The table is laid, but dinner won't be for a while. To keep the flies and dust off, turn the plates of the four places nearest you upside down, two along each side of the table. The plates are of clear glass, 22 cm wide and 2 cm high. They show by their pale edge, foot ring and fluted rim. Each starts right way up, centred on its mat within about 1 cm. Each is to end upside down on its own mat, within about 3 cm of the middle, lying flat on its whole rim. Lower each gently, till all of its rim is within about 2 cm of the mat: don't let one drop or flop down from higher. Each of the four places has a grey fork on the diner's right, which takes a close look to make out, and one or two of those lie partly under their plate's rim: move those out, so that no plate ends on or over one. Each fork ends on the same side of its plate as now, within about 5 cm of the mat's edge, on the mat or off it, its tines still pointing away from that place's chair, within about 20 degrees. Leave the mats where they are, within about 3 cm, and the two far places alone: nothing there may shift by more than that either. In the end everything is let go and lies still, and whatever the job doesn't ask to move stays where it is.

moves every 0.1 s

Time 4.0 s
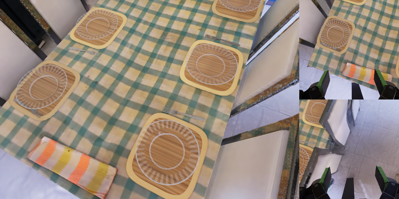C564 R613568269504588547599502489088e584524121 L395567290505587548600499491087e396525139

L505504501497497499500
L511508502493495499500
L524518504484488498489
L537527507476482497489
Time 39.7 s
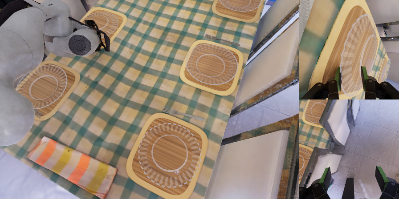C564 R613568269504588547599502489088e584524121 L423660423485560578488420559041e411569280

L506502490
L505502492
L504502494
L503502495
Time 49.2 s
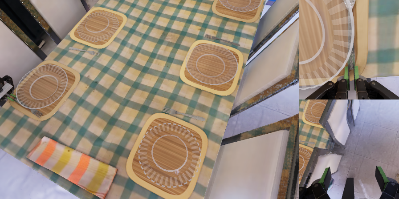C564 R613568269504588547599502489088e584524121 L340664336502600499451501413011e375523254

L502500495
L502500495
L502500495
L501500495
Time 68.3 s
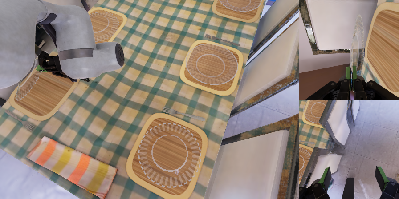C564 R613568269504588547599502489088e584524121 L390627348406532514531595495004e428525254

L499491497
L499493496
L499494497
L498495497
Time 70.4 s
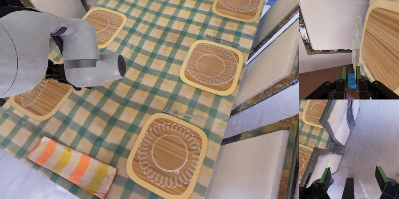C564 R613568269504588547599502489088e584524121 L390636346406531515531595496018e430529256

L510535503499499496516
L509541502498499493522
L508545502498498490510
L506544501497497488507
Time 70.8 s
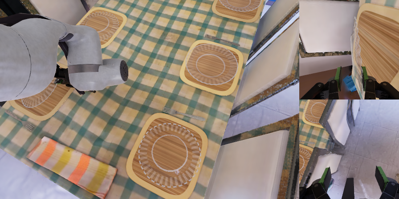C564 R613568269504588547599502489088e584524121 L392644347408535518534594494041e431531258

L504543500497496486500
L502539499497495485500
L502537498497495485500
L503533496497494486500
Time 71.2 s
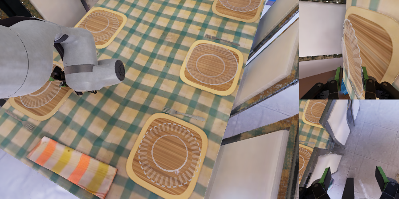C564 R613568269504588547599502490088e584524121 L392651348412544518543590493041e429532260

L504531494496495486500
L506527493496495488500
L508524492496495489500
L508519491496496491500
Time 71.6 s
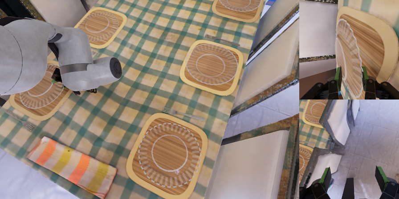C564 R613568269504588547599502490088e584524121 L392655348415550517549587493041e427532261

L509517492496496493500
L509515492496496494500
L508514492496496494500
L507513492496496494500
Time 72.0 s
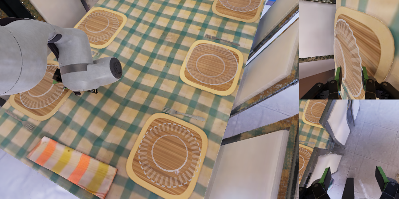C564 R613568269504588547599502490088e584524121 L393656348416551517551586493041e427532261

L506513492496496494500
L505513492496496494500
L505513492496496495500
L505512492496496495500
L505512492496496495500
L505512492496496495500
L505512492496496495500
L505512492496496495500
L504511495496497495500
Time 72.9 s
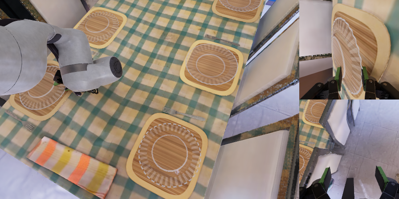C564 R613568269504588547599502490088e584524121 L394658347417553515552585492041e427532261

L503508498498498497500
L502505501
L502502502
L502502502
L501502502
L501502502
L501502502
L501502502
L501502502
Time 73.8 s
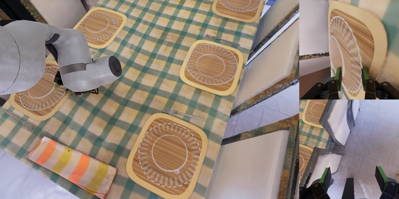C564 R613568269504588547599502490088e584524121 L394659345418555513555583492041e426533261

L501502502
L501502503
L501502503
L501501502
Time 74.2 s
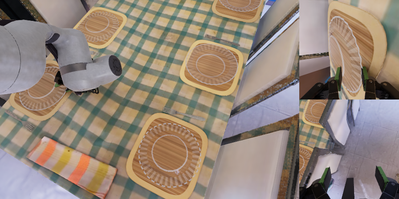C564 R613568269504588547599502490088e584524121 L395659346418555513555583492041e426533261

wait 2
L502501501
L503501500
L507501500
L510501499
L516500498
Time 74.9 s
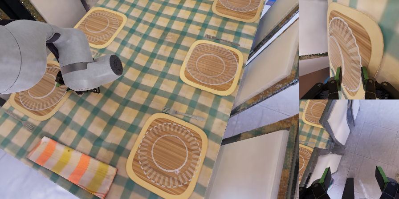C564 R613568269504588547599502490088e584524121 L396659346418556513556583492041e427533261

L521499496
L524492495
L523484494
L524473495499499498500
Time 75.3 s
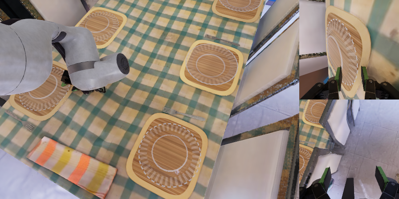C564 R613568269504588547599502490088e584524121 L403658346419557513557582492041e428532260

L524463496498499494500
L532457498497498484500
L538455499497497476500
L549461502496495466500
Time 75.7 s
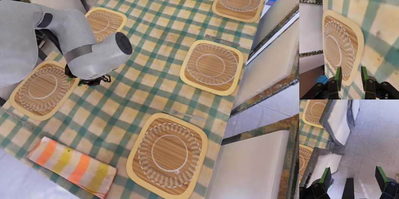C564 R613568269504588547599502490088e584524121 L415648347430571509570571491041e425526256

L557469504496495459500
L563478507496494456494
L566485508496493455494
L571491508496491456492
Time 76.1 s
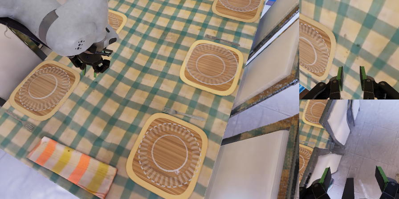C564 R613568269504588547599502490088e584524121 L435640349471596501596529494035e416519253

L575495509496491456500
L580498510497490457500
L584501511498489458500
L587506513499488459500
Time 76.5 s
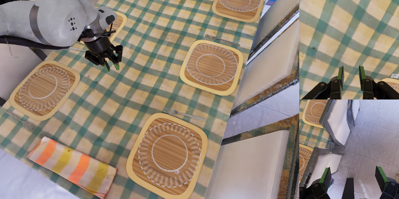C564 R613568269504588547599502490088e584524121 L460637353519598498598481505033e410520255

L590510514499487460500
L591515515500488463500
L592517516502488465500
L592520516504488468500
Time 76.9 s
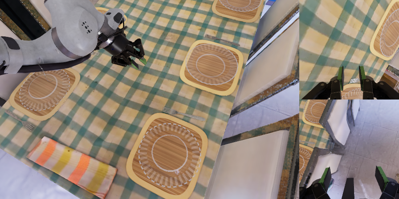C564 R613568269504588547599502490088e584524121 L488638357556583505582444515033e407527262

L592523516505489470500
L587526515505490475500
L583527515506491479500
L571527514505493484500
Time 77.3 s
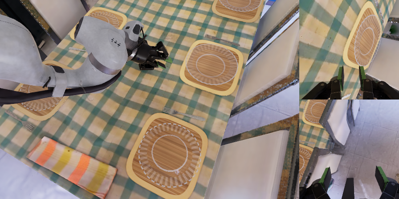C564 R613568269504588547599502490088e584524121 L513643361573566517564425517033e408542272

L562525512505494487500
L547521509503496491500
L536517506502497494500
L524511502501498497500
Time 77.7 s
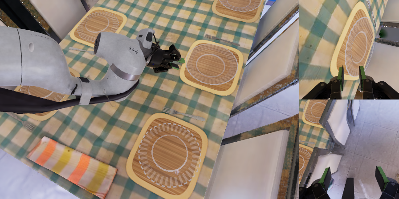C564 R613568269504588547599502490088e584524121 L525649365578559522556419517033e411555277

L516506499
L511504496
L510503494
L509505492
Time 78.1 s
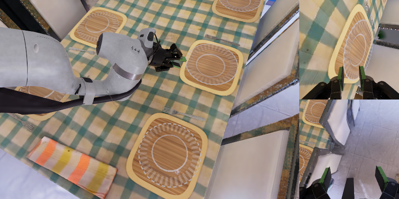C564 R613568269504588547599502490088e584524121 L526649366578558523555418517033e412557278

L510505491
L510506491
L510506491
L510506491
L510506491
L510506491
L509505492
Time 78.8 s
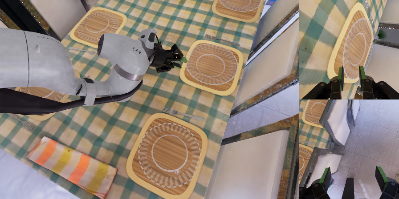C564 R613568269504588547599502490088e584524121 L527649365578558523555418517033e412557278

L506504494
L502502497
hold
hold
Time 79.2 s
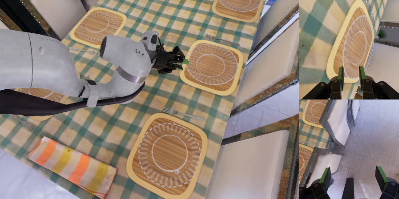C564 R613568269504588547599502490088e584524121 L528650364578558523555419517033e413558278

hold
L500502500
L501505500
L504511501
L506516501
L510520503
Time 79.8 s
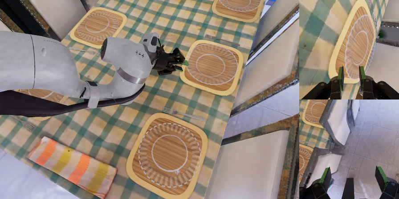C564 R613568269504588547599502490088e584524121 L529653364578558522555418517033e414559278

L512522503
L514520505
L514518506
L515514507
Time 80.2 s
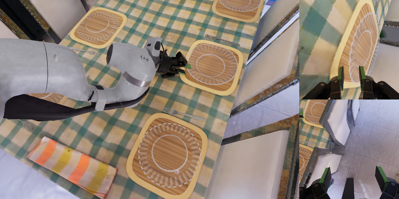C564 R613568269504588547599502490088e584524121 L532658364579557522554418518033e417565278

L515511508
L516507508
L517505508
L517503507
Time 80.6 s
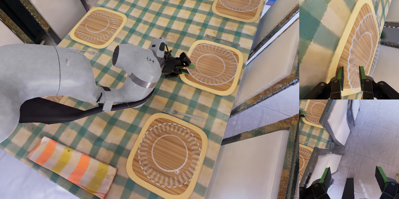C564 R613568269504588547599502490088e584524121 L536660366579557524554418517033e421568278

L516503506
L513503505
L510503504
L506502502
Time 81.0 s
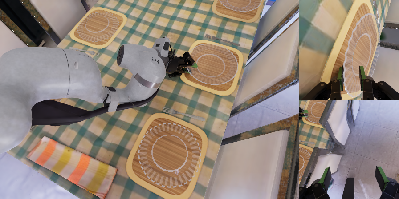C564 R613568269504588547599502490088e584524121 L539660367579557525554418517033e425570277

L505501501
L504501500499502501466
L504501499499502501466
L504501499499502501468
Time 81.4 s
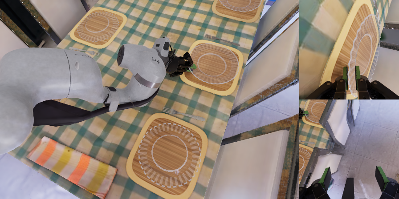C564 R613568269504588547599502490088e584524121 L539661367579557525554418517014e425571277

L504500499499502501483
L504500499499502501488
L504501499499502501488
L504501499499502501489
L504501499
L503501498
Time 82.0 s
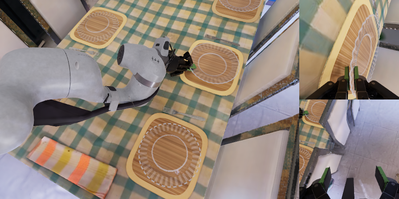C564 R613568269504588547599502490088e584524121 L540660368579556525554417517011e425571277

L503502498
L503502498
L503503498
L503503498
L503503497
L503503497
L503503497
L503503497
L503503497
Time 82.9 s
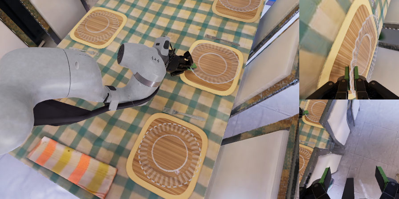C564 R613568269504588547599502490088e584524121 L540660368579556524554417517010e426571277

L502504497
L501504497
L500504497
L500505497
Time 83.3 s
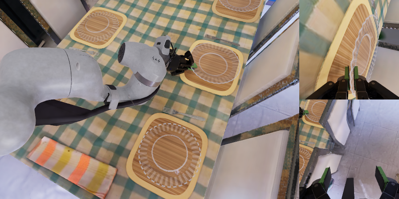C564 R613568269504588547599502490088e584524121 L541660368579557524554418517010e426571277

L500505497
L500505497
L499505497
L499505497
L499505497
L499505497
L499504497
L499504497
L499501497
L499497497
L499487497500501499490
L499477497501501498490
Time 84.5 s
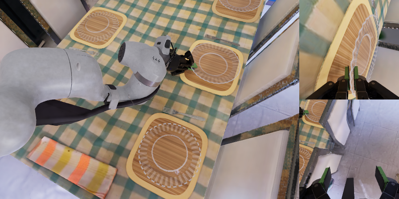C564 R613568269504588547599502490088e584524121 L541660368579557523554418517010e426571277

L499462497499499495490
L498448496497497494490
L495440495490492491490
L490439493482487490492
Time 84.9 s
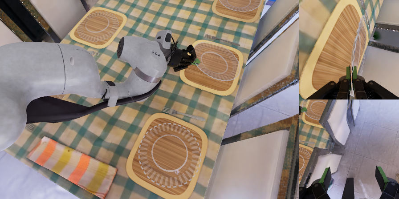C564 R613568269504588547599502490088e584524121 L543650368581554524549416522005e425567277

L485443492473481490495
L483444491467477489495
L484441492464475488495
L485438492463474487495
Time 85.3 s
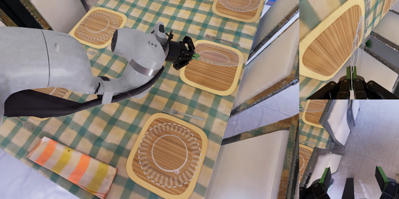C564 R613568269504588547599502490088e584524121 L540640367581553524532425558004e423557275

L487437492462473486495
L487438492462473486495
L489442492462473486495
L490445492462473485495
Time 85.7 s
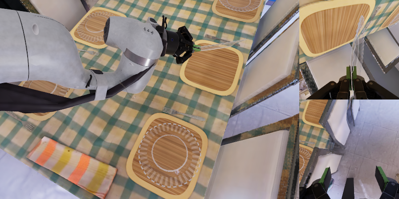C564 R613568269504588547599502490088e584524121 L538628366581553526503452588004e422546271

L493449492462473485495
L494452493463473484495
L496457494463473483495
L497460495463472482495
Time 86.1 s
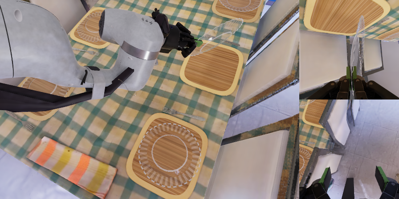C564 R613568269504588547599502490088e584524121 L538620365582551527473491596004e423540268

L498466496463473481495
L499471497464473481495
L500477499464473480495
L502481500464472480495
